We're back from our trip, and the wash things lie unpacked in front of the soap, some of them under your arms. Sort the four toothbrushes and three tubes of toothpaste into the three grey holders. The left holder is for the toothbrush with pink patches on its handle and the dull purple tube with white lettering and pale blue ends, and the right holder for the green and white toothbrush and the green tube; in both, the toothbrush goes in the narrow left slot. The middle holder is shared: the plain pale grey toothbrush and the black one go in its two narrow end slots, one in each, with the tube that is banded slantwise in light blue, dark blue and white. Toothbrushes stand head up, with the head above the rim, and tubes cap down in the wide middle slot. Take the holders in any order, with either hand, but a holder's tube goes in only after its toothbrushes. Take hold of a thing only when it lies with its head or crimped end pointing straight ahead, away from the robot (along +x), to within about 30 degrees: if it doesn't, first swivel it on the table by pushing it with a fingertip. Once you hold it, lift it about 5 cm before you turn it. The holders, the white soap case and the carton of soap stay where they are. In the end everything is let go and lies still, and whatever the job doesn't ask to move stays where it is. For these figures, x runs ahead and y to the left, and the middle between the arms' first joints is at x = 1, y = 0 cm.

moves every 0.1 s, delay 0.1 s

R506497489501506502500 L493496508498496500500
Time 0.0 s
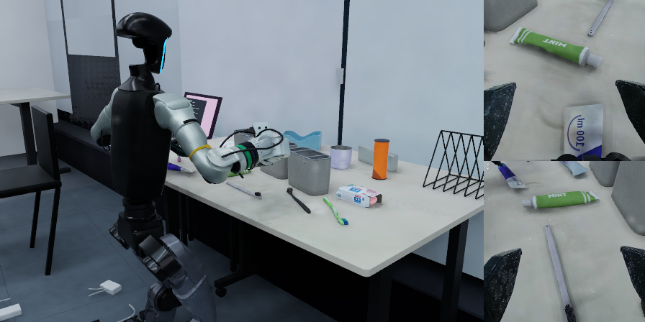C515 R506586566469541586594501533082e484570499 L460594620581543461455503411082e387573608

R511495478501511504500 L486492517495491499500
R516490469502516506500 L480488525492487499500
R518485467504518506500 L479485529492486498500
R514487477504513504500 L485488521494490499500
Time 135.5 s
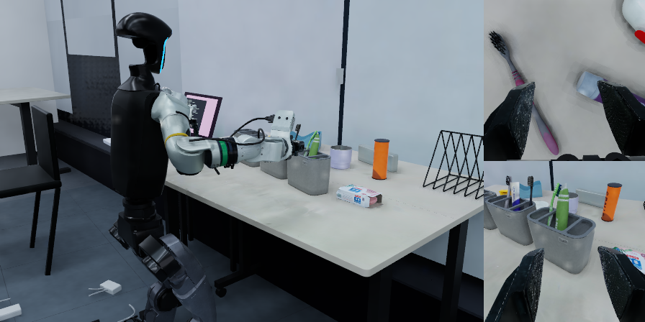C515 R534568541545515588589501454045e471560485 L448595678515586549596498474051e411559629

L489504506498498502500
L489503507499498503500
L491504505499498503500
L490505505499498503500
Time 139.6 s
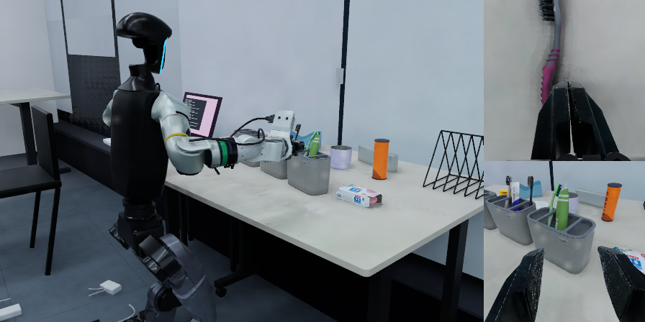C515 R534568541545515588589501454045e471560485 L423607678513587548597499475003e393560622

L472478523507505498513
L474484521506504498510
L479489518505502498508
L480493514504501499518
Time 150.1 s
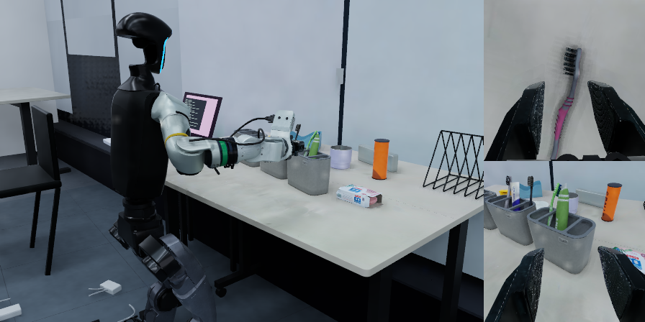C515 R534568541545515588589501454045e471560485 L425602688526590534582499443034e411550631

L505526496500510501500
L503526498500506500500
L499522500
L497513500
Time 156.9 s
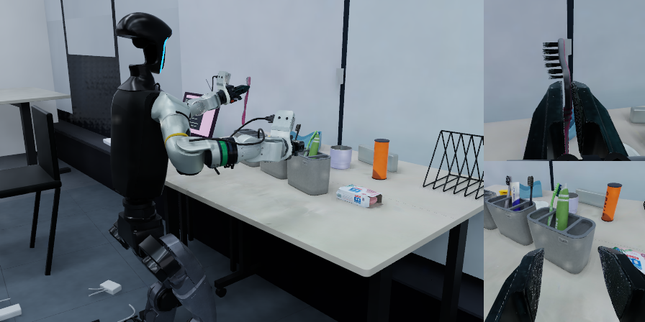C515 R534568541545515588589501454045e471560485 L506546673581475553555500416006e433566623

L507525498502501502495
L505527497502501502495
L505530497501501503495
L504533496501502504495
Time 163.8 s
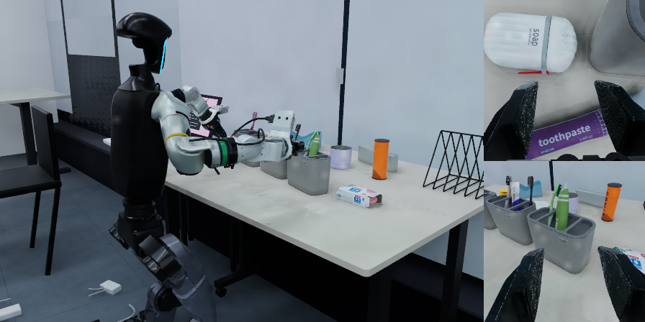C515 R534568541545515588589501454045e471560485 L481594672550580533556499417046e428553630

L500498502
L500498502
L500498502
L500498501
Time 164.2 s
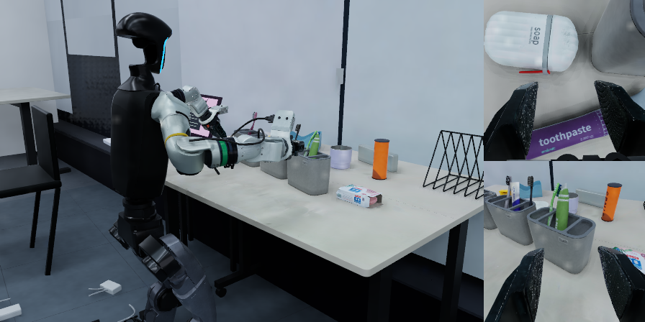C515 R534568541545515588589501454045e471560485 L481594673550580533556499417046e428553630

hold
hold
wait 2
L499502500500500500486
L498505500500500500486
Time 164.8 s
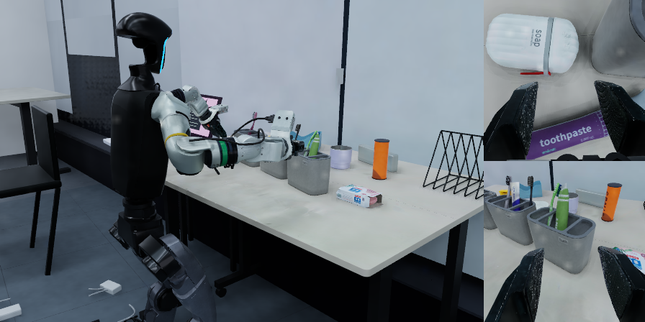C515 R534568541545515588589501454045e471560485 L481593673550580533556499417043e428554630

L498507500500500500474
L498507500500500500480
L498511500500500500476
L499516500500500500485
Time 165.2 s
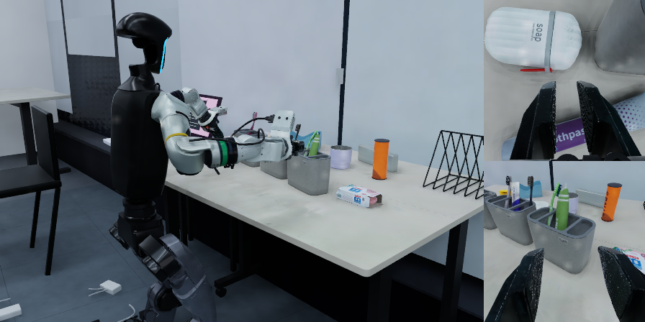C515 R534568541545515588589501454045e471560485 L479596673550580534557500418004e427555629

L500526500
L501534499
L499534500
L499529501
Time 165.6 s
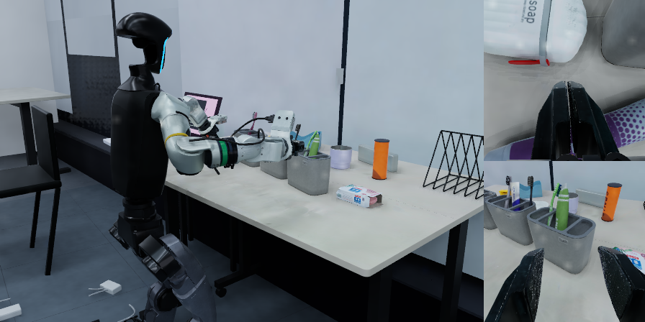C515 R534568541545515588589501454045e471560485 L480606673550580533557498418000e427559628

L493517495
L487509487
L486501479
L488497475
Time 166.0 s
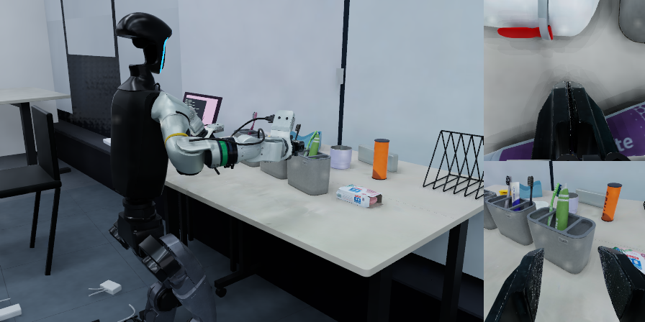C515 R534568541545515588589501454045e471560485 L475611670548580534557501418000e422564627

L487496474
L487496474
L486497475
L485496476
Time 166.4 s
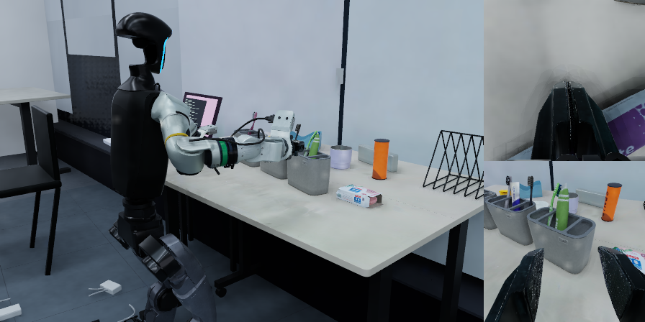C515 R534568541545515588589501454045e471560485 L469611661549580534556500417000e411567625

L486496479
L489497482
L494497490
L497499495
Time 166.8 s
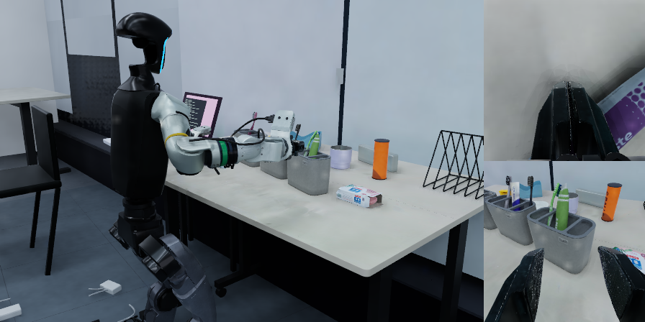C515 R534568541545515588589501454045e471560485 L465610655550580534556500417000e406568623

L502492504
L506486510
L505478501498504501500
L500475487498508502500
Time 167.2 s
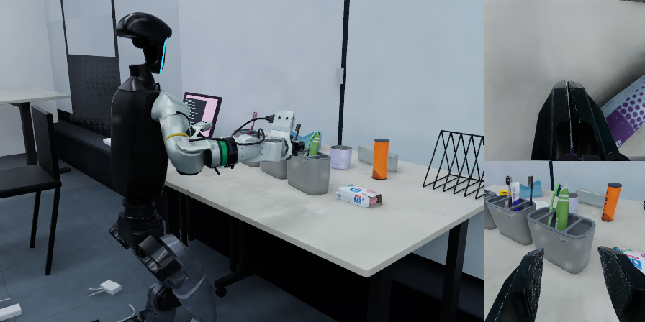C515 R534568541545515588589501454045e471560485 L468604658552579534555500416000e406566625

L498481470498515502514
L501486461498520500506
L501491457498522500510
L501493458499521500507
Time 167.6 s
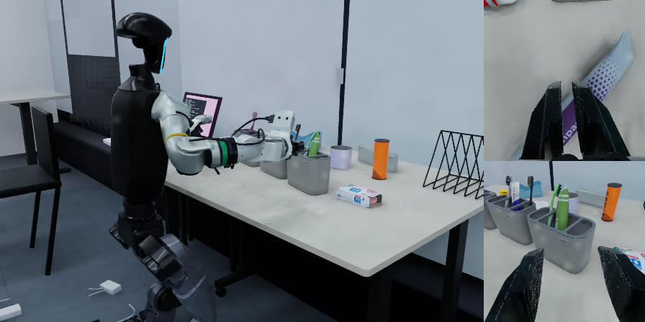C515 R534568541545515588589501454045e471560485 L468598649556580524539500408007e405563626

L500495471499515500506
L499496476499512500520
L499497479499511501519
L498498478499511501511
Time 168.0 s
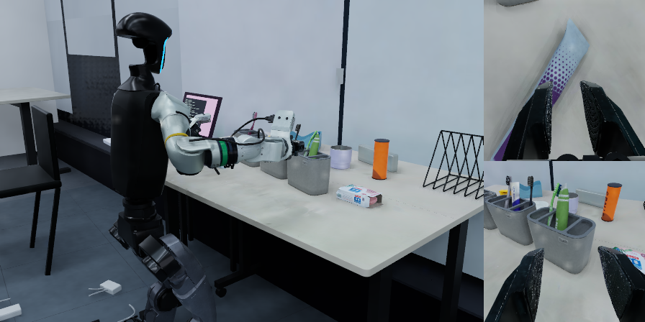C515 R534568541545515588589501454045e471560485 L469595637560579511519500402030e402561626

L498500484498508501500
L498500486498506501518
L498501489498505501518
L498501489499505501510
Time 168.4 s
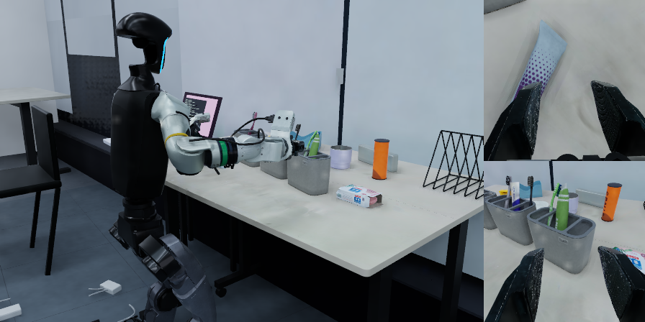C515 R534568541545515588589501454045e471560485 L469594633561579506510499401044e402560626

L498501490499505501500
L498500491499504501500
L497500492499504501500
L497501493499503501500
